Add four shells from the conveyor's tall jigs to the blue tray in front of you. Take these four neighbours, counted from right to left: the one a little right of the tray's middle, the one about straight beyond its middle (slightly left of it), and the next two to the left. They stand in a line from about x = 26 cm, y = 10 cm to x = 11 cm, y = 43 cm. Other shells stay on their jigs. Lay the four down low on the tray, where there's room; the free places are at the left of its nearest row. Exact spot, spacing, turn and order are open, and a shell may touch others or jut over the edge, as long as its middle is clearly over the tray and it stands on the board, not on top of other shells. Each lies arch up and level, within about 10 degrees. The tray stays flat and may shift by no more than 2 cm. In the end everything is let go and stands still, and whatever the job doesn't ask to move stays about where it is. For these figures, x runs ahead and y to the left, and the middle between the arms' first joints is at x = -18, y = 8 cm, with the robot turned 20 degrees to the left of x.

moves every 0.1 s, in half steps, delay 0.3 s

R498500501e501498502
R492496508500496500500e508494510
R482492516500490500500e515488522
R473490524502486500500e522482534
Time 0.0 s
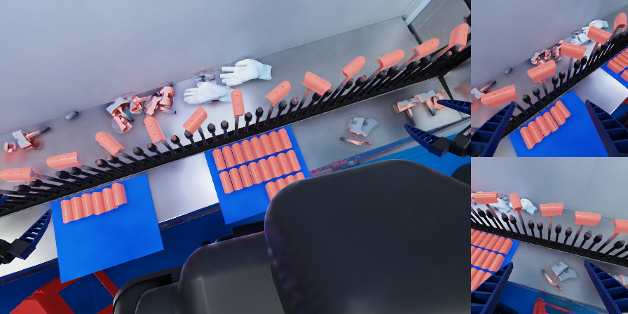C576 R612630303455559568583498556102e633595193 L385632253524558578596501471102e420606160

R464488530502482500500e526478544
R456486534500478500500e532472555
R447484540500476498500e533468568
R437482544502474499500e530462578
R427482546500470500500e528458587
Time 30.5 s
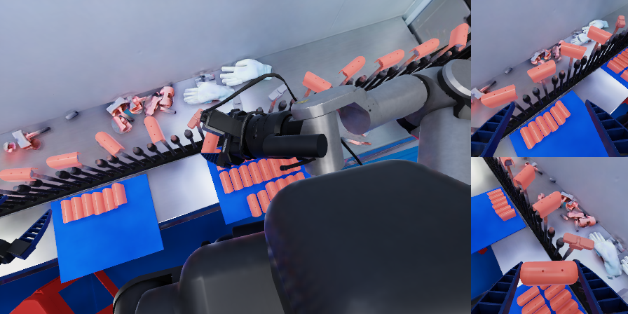C576 R483647290429569516519497598074e596602296 L385632253524558578596501471102e420606160

R547616427494470499500e552556455
R551608418494472500500e551550451
R551598412493474502500e548544448
R549586411495476505500e544538449
R544570414495480505500e541532451
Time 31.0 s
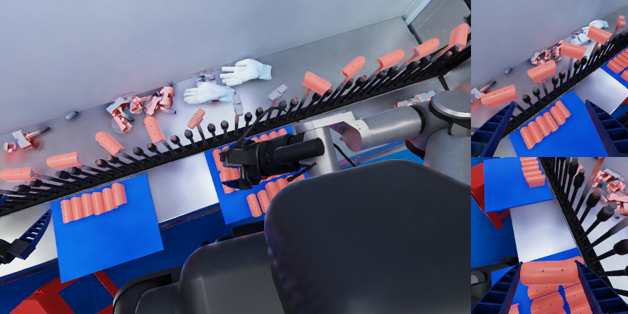C576 R493674274429570494490499599074e607615287 L385632253524558578596501471102e420606160

R541556419495484505500e534526455
R533542432497488505500e530518462
R527530449497492505500e522512470
R516518469497494503500e515506481
R509510488e506502491
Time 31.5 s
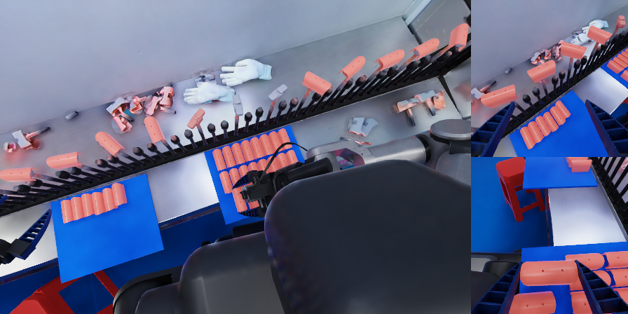C576 R502690254427566479472500596074e616623277 L385632253524558578596501471102e420606160

R502504499
hold
hold
hold
R500524502e498510493
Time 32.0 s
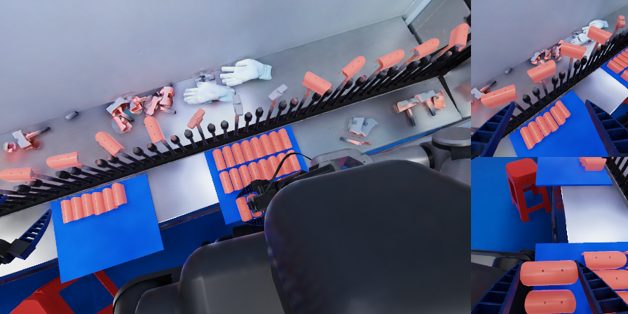C576 R504692250427564476469500595074e618625273 L385632253524558578596501471102e420606160

R500562502500502500500e488526489
R502572499e486528488
R505544497e492516492
R500512498
hold
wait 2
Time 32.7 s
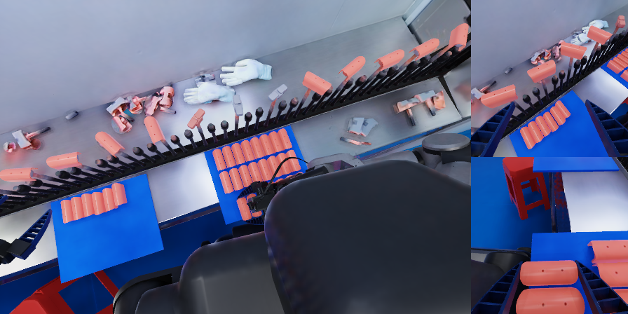C576 R505703250427564477470500595074e617628272 L385632253524558578596501471102e420606160

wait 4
R500500500500500500529
R500500500500500500529
R500500500500500500520
hold
hold
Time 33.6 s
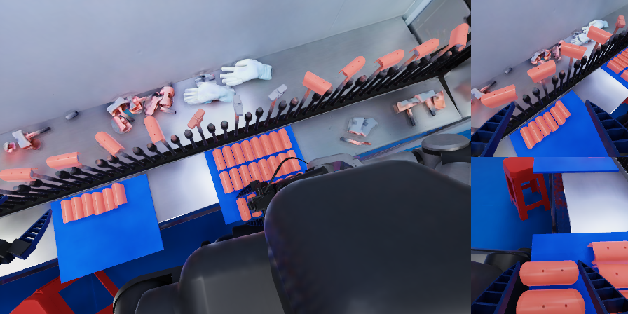C576 R504703250427564477470500595098e617628272 L385632253524558578596501471102e420606160

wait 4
R500472500
R500444500
R528432511
R557434520
R572438526
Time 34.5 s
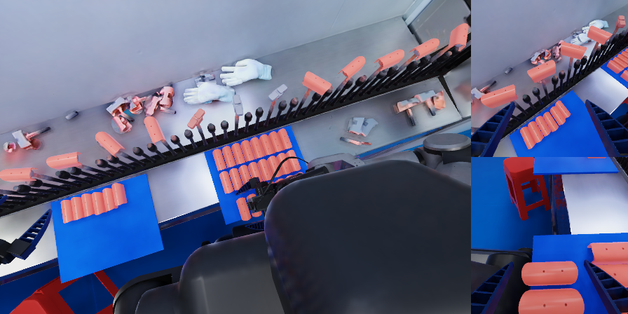C576 R504698250427564477470501595101e619624272 L385632253524558578596501471102e420606160

R572438524
R544464515
R516490508
R500496498
hold
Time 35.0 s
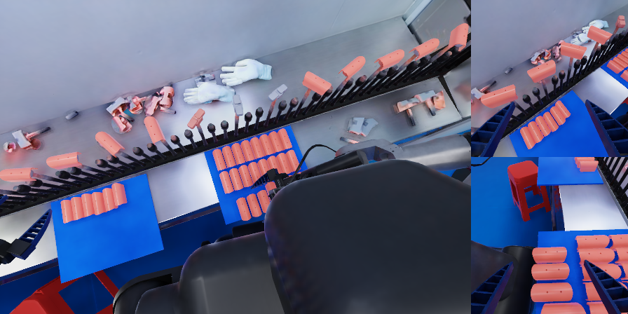C576 R519684255427564477470500595101e628607273 L385632253524558578596501471102e420606160

hold
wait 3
L505502505500502498500e497502503
L515506522503506497500e491510512
L532514545504514493500e481518526
L550518566504520491500e473524541
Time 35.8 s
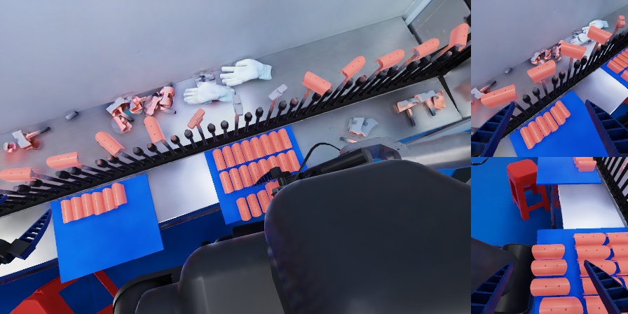C576 R519683255427564477470500595101e629604274 L385632253524557578596501471102e419607162

L566516582507526489500e466528555
L582514595507532487500e463528567
L593508599507536489500e460524579
L601502597506540491500e462520587
L607496593505540495500e465512592
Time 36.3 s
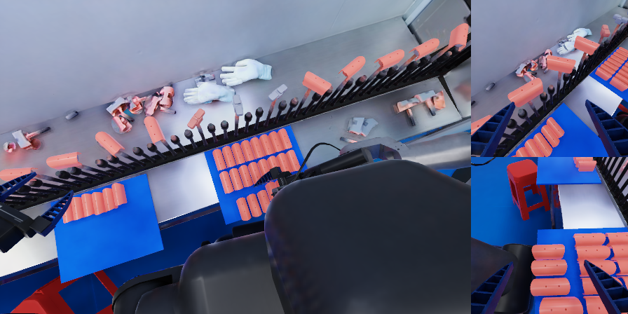C576 R519683255427564477470500595101e629604274 L399637270543551574588494453102e413611172

L609492585504540499500e467500593
L605486574501540502500e471490592
L596484561500538506500e476482589
L585484548500534510500e482474580
L573486537499528512500e487470569
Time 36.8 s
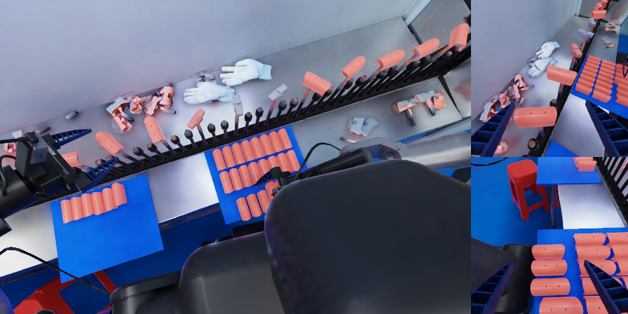C576 R519683255427564477470500595101e629604274 L425636292568547557567493426102e405613193

L561486530499524512500e490468557
L546490522499520512500e494468548
L533490516501516511500e497472538
L522492512500510508500e498478526
L513496507499506504500e499486514
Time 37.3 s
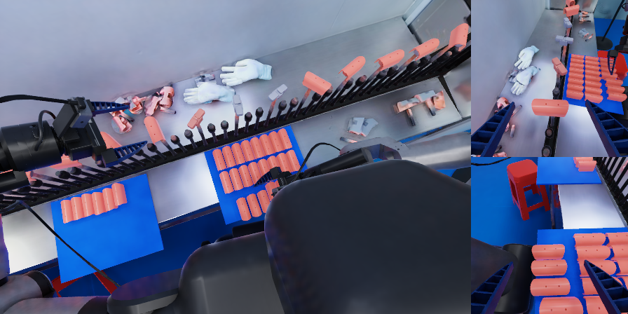C576 R519683255427564477470500595101e629604274 L442633301574555539547498412102e401607209

L503498503e500494506
hold
hold
hold
hold
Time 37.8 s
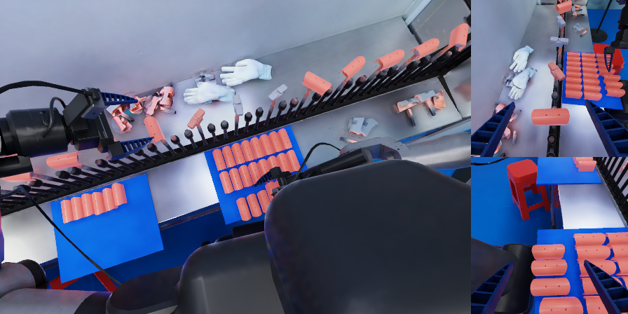C576 R519683255427564477470500595101e629604274 L445632302574557535543499410102e401605214

L503536505e501510496
L508604508500498500500e506530493
L512628503e508538492
L508576494e505522495
L502518499
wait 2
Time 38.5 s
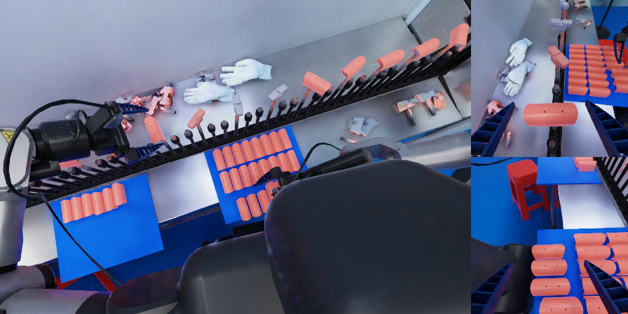C576 R519683255427564477470500595101e629604274 L447650303574557535543499410102e402608213

hold
L500500500502500500465
L500500500502500500465
L500500500500500500477
L500500500500500500492
L500500500500500500493
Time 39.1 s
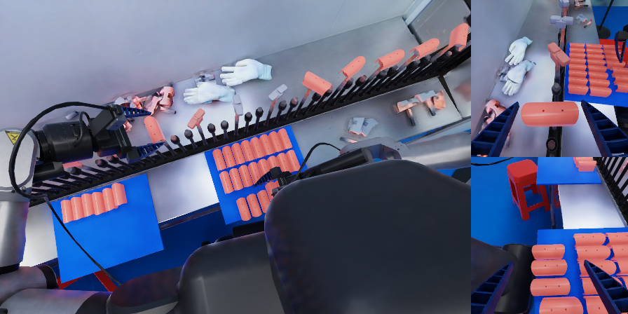C576 R519683255427564477470500595101e629604274 L447650303574557536544500410075e402608213

L500500500500500500493
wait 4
L500468500
L500434500
L525424475
L550434447
L563446431
L561448431
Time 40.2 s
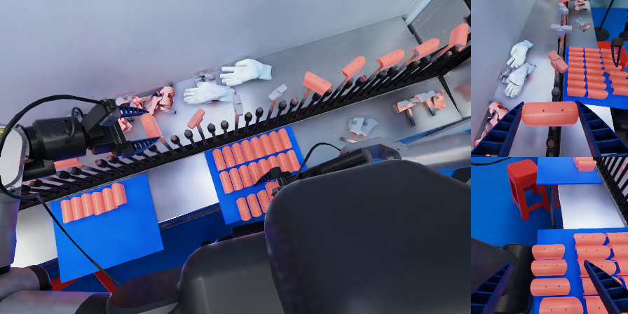C576 R519683255427564477470500595101e629604274 L447642302574557536544499410074e401604211

L561448431e504456441
L561446431e507484446
L535470459
L509492488
hold
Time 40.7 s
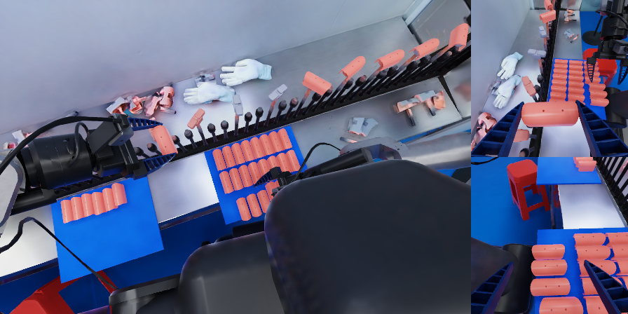C576 R519683255427564477470500595101e629604274 L465625285574557536544499410074e400592197

hold
hold
L498510500e500504498
L492538498498498501490e501516494
L489578493495496503490e503534486
L492612484493496502504e507550479
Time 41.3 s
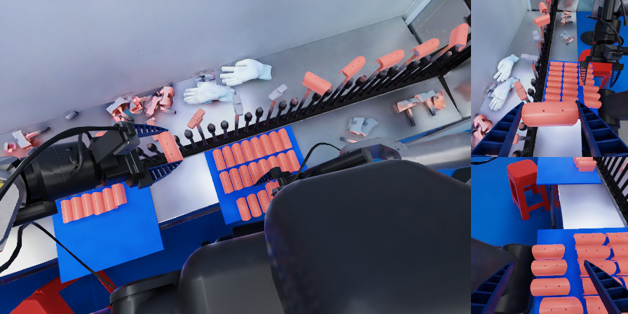C576 R519683255427564477470500595101e629604274 L466624283574557536544500410074e401593194

L500638467491498502500e513564472
L516656452491500502500e521572466
L538660437492504500500e528576462
L561654422494508499500e535578459
L583638416497512497500e543576459
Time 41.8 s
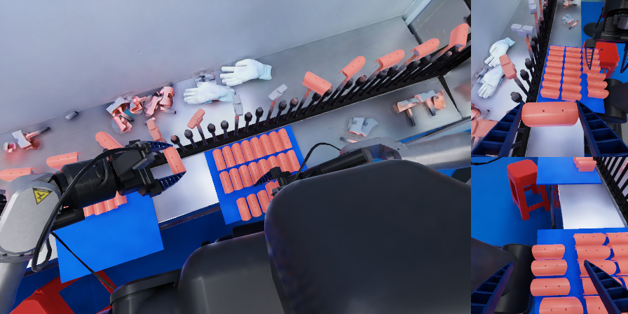C576 R519683255427564477470500595101e629604274 L464653278570562535546498411074e404606189

L600616412497514495490e547570460
L610588416501514494490e548560463
L609562426504514493490e548550465
L600540438506512491490e544542472
L577524455506510493490e534530480
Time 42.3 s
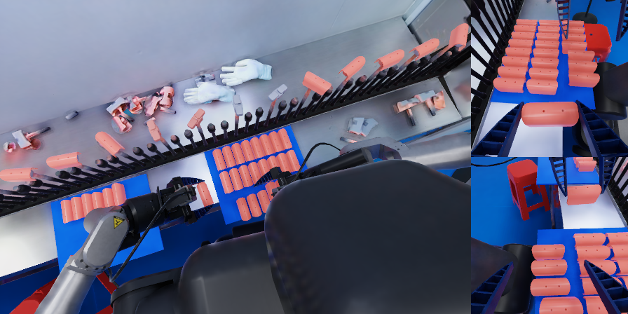C576 R519683255427564477470500595101e629604274 L484686259574562527536498407074e413623179

L548512471501506496490e521518489
L521502491e509508496
L507500498
hold
hold
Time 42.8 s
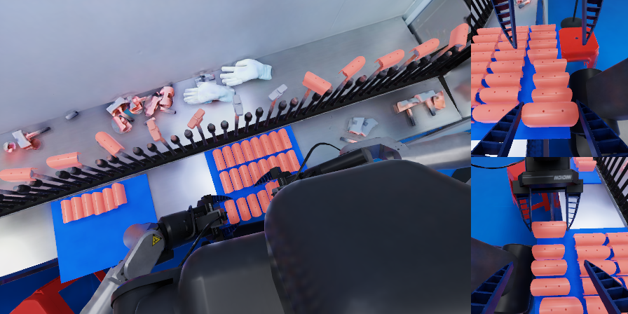C576 R519683255427564477470500595101e629604274 L500692249578558524530500405074e421631174

hold
L500520500e506508500
L499558498e520524501
L499566496e522526501
L500536498e512514501
L501508502
hold
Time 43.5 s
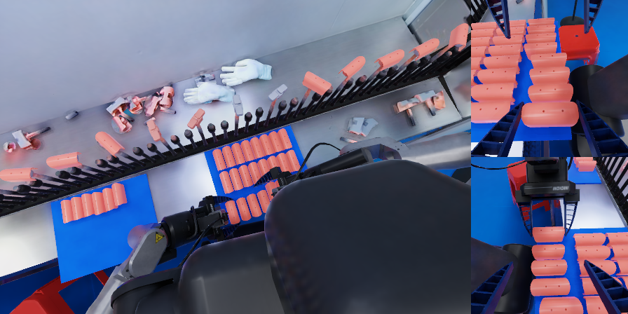C576 R519683255427564477470500595101e629604274 L499701248578558524529500404074e423633175

hold
hold
L500500500500498498528
L500500500500498498528
L500502500500500500520
hold
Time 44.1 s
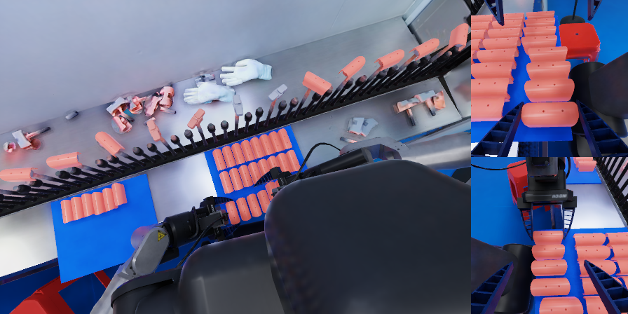C576 R519683255427564477470500595101e629604274 L500702249578557524530500405081e425635175

hold
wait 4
L500472498
L500444498
L469432492
L440436483
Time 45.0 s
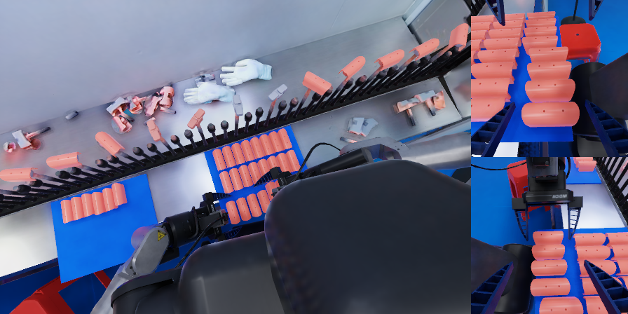C576 R519683255427564477470500595101e629604274 L500701249578557524530499405101e424633174

L425442477
L427442478
L454468486
L483492496
hold
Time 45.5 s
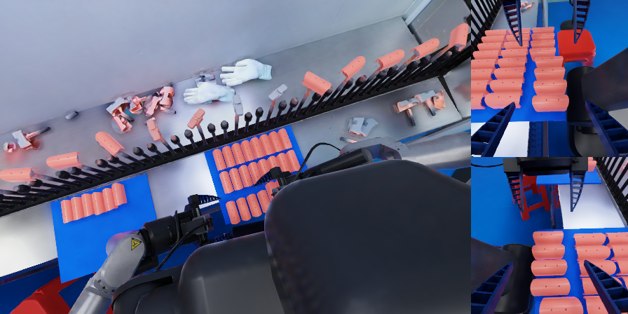C576 R519683255427564477470500595101e629604274 L488684245579556524530499405101e417620170

hold
hold
hold
hold
hold
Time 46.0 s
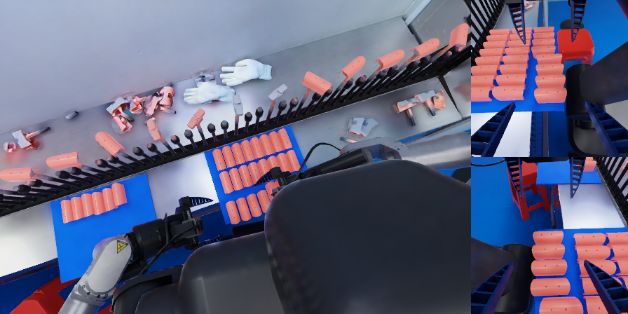C576 R519683255427564477470500595101e629604274 L485683244578557524530500405101e416615169

hold
hold
hold
hold
hold
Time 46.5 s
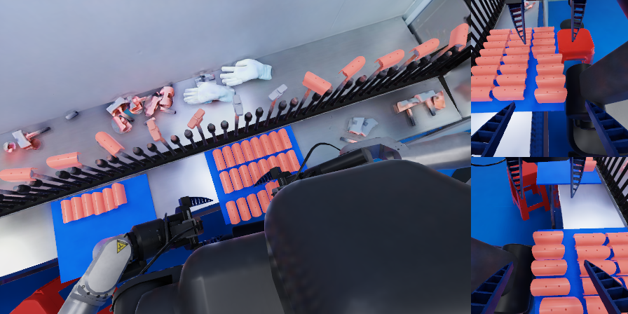C576 R519683255427564477470500595101e629604274 L485683244578557524530500405101e416615169

hold
hold
hold
hold
hold
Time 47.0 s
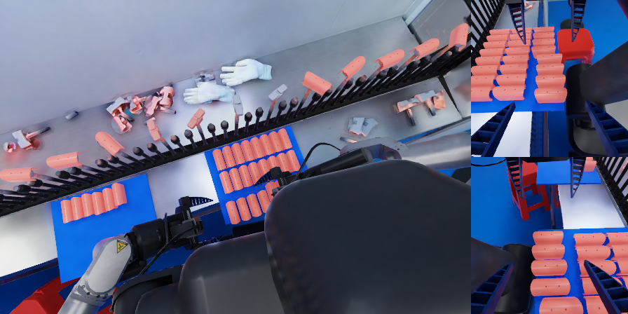C576 R519683255427564477470500595101e629604274 L485683244578557524530500405101e416615169

done
